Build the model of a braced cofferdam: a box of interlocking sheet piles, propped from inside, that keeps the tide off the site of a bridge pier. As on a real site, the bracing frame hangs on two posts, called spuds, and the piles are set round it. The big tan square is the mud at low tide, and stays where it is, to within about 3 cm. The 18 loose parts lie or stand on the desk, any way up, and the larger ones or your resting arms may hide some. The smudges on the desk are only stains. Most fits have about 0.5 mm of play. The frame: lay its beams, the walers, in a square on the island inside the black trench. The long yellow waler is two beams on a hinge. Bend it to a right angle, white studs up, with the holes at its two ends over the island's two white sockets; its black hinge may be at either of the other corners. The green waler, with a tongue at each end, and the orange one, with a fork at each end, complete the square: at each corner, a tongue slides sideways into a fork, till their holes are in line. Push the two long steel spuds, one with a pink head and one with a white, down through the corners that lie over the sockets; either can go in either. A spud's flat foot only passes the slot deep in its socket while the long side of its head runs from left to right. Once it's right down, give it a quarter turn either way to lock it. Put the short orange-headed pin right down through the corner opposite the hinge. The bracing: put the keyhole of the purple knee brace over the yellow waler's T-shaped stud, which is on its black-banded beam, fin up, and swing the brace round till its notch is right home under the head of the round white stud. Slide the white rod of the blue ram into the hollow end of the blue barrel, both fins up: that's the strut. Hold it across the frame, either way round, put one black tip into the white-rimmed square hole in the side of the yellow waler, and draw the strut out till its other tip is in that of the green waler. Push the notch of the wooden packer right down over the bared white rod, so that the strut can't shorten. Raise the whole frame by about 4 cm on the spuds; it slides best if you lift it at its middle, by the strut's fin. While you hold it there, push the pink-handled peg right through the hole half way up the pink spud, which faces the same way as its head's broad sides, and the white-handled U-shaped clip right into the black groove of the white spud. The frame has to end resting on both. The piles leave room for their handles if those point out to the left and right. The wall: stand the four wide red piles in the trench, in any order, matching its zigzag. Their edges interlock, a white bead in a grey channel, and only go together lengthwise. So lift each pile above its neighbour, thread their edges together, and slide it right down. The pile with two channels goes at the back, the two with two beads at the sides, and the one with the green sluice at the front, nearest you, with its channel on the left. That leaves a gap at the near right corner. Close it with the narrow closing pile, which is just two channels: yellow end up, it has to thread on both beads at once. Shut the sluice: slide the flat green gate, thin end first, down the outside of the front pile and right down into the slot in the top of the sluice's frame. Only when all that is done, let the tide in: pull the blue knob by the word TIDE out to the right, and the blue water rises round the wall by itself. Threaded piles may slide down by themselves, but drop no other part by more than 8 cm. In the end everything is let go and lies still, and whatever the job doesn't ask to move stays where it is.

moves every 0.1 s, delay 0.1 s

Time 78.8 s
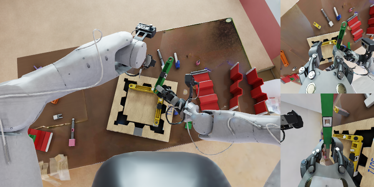C574 R518712319433527569541591504024e604631258 L508692338528591531591485461033e430612273

R484494514509493505490
R488496512507495504490
R489496510506496503490
R491496508505496502490
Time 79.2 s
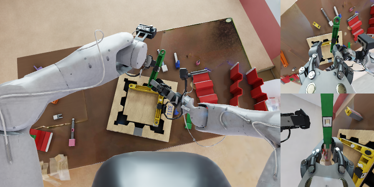C574 R512710325425515564534592518024e600636260 L508692338527591530591485461033e431613273

R492497506504497502490e500512498
R494497506503498502490e502513497
R498498505502499502490
R499497506503499501490
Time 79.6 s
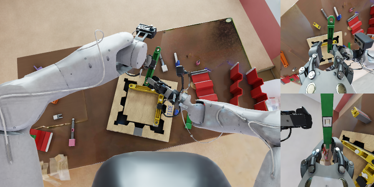C574 R509709327421509561530592525024e598640261 L508692338528591531591486461033e431613273

R496497506503498501490
R494497505503498502490
R496498503e502509497
Re505507496
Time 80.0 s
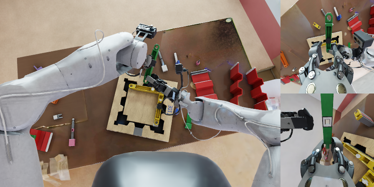C574 R507708328420506559528592529024e597642261 L508692338528591531591486461033e431613273

R502499502
R503499502
R502499501
R502499501
R501499501
R501499501
R501499501
R501499501
R501499501
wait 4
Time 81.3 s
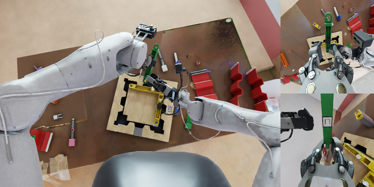C574 R507708329420505559527592529024e598644260 L508692338528591531591486461033e431613273

L503508501
L505515503500501499500
L503513501
L501511502
L503510503
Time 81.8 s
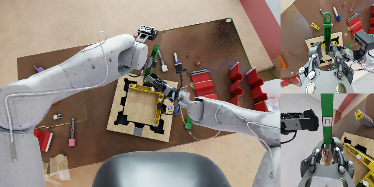C574 R507708329420505560527592529024e598644260 L510696339529591531590485460033e432615274

L503511503
L502510502500500499500
L501506502
L500506501
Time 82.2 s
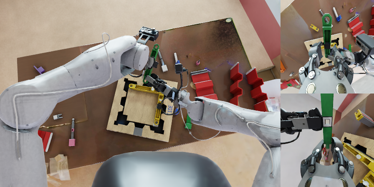C574 R507708329420505560527592529024e598644260 L511700340529590531590484460033e434618274

L501505503
L502507502
L502507501
L500505501
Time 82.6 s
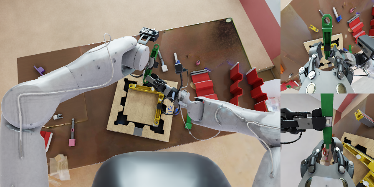C574 R507708329420505560527592529024e598644260 L512702341530590531590484460033e435619275

L500502500
hold
hold
hold
L499500500500500501467
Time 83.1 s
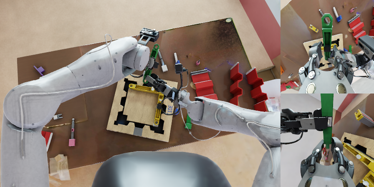C574 R507708329420505560527592529024e598644260 L512703341530590531590484460033e435620275

L499500500500500501467
L500500500500500500478
L500500500500500500478
L500500500500500500478
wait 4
R500500500500500500514
R500500500500500500514
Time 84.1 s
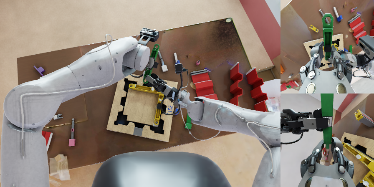C574 R507708329420505560527592529025e598644260 L512703341529590531590484460023e436620275

R500500500500500500512
hold
hold
hold
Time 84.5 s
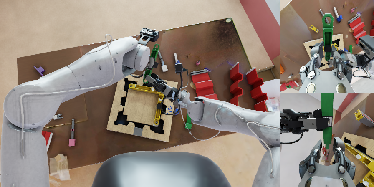C574 R507708329420505560527592529037e599643260 L512703341529590531590484460023e436620275

hold
R510499492
R520499484
R532500486499500497500
R538500491498500495500
R537498495499500495500e528491478
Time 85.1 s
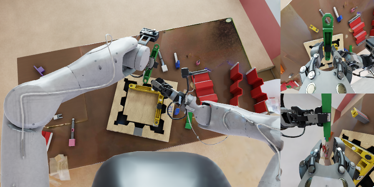C574 R515708323419508558529591528037e605641256 L512703341529590531590484460023e436620275

R536499501499500493500e525493479
R539499506498501493500
R539498509499501492500
R539499510499501491500 L495504494499499501490
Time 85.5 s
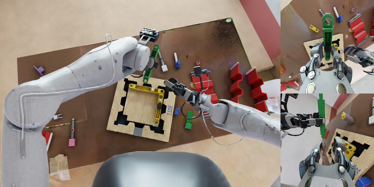C574 R527708323419515557536589527037e613638250 L512703341529590531590484460023e436620275

R540500511498500491500 L491508488497499502490
R540499511499500492500 L489510485496498503490
R540500511499501492500e511493487 L485513482496497504490
R540501510498501491500e510494487 L483516478495497504490
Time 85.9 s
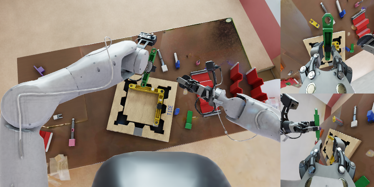C574 R543709326422528556548584525037e618632245 L509706337526592528592486463023e434620275

R540499511499501492500 L481517477494497505490
R540497512499500492500 L481518476494497505490
R540500510498500491500 L481519474494497505490
R539499510499501491500 L480519474494497505490
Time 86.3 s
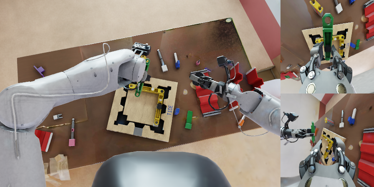C574 R558709330425539554557579523037e621630242 L502713327518596522594490468023e430620274

R537499509499500492500 L480519474493497505490e488509498
R536500509499500492500 L480519474493497505490e488510498
R534500510499500492500 L482518475494497504490
R526500507499500494500 L482518475494497504490
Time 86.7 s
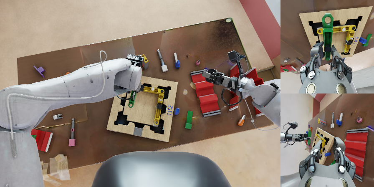C574 R570710333429547553565573522037e621628241 L495720319511598515596493472023e426623274

R519499506500501496500 L480520474494497505490
R514499504500500497500 L481519475494497505490
R508499502 L486518479495497504490
R503499502 L489517485496498503490
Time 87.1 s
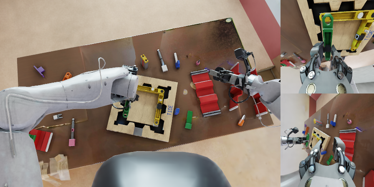C574 R578710335432552552570568522037e621627241 L488727309505600508597497476023e424625273

L491516488496499502490
L493513491497498502490
L494510493498498502490
L497506495e505496501
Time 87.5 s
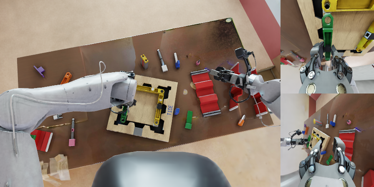C574 R579710335433552552570568522037e621627241 L484733304501600503598499479023e423628273

L498506498e506495501
L499505501
L499507501
L500508499
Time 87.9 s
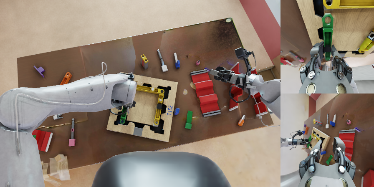C574 R579710335433552552570568522037e621627241 L484736303500600502598500479023e425628273

L500508499
L500505500
L500502500
Le503496501
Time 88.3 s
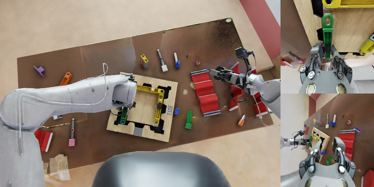C574 R579710335433552552570568522037e621627241 L484738303500600502598500480023e425629273

Le503496501
hold
hold
hold
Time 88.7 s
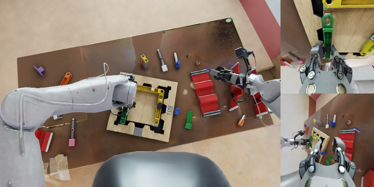C574 R579710335433552552570568522037e621627241 L484738303500600502598500480023e426629274

L500505500500500500508
L501510500
L500510499
L499507499
L499505501
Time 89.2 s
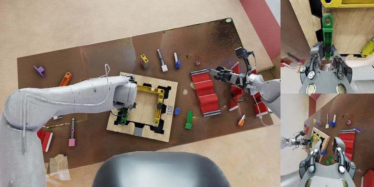C574 R579710335433552552570568522037e621627241 L484741302500600502598500479023e427630274

L500504502
L501503504
L501503505e508497501
L500502508e509496502
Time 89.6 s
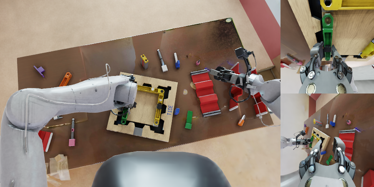C574 R579710335433552552570568522037e621627241 L484742303500600502598500480023e428630274

L500502510500500500508
L499501507
L499501506
L501501506
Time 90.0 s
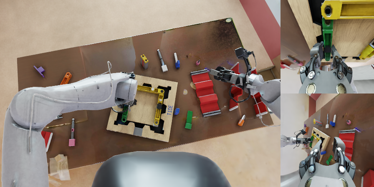C574 R579710335433552552570568522037e621627241 L485742306501600502598500480024e431630274

L501501506
L501502506
L501502506
L500502505
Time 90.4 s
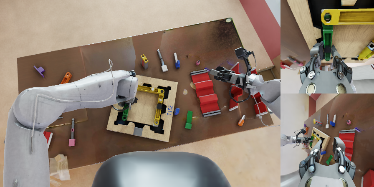C574 R579710335433552552570568522037e621627241 L486742309501600501598499480024e432630275

L499502502
L499502501
L499502500
L498502500
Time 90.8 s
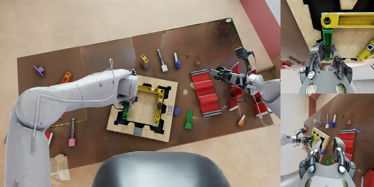C574 R579710335433552552570568522037e621627241 L486742310501600502598499480024e433630275

L498502500
L498502500
L498502500
L498502500
L499502500
L499502500
L498502500
L498502500
L499502500
L499502500500501501514
L498502500500501501512
L499500499500500500508
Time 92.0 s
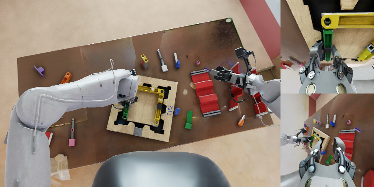C574 R579710335433552552570568522037e621627241 L486742310500600502598500479031e433630275

hold
hold
hold
hold
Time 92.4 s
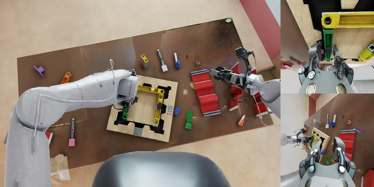C574 R579710335433552552570568522037e621627241 L485742309500600502598500479035e433630275

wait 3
L500487500
L500474500
L487474505501501499500
L473482507502502499500
L467489507503502500500
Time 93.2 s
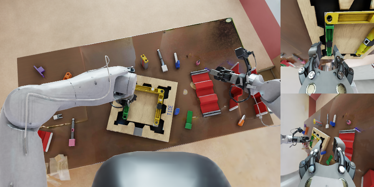C574 R579710335433552552570568522037e621627241 L484735310501600502598499479035e430625274

L467494507503502500500
L465498507502502500500
L461500508502502500500
L462500508503502499500e470500489
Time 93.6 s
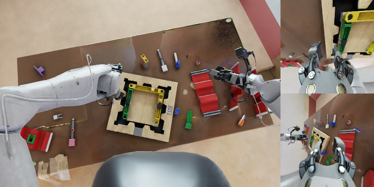C574 R579710335433552552570568522037e621627241 L471732313502600506597500476035e420621272

L462500508503502499500e469502488
L464500506502502499500
L464500506502502500500
L462500507503502500500
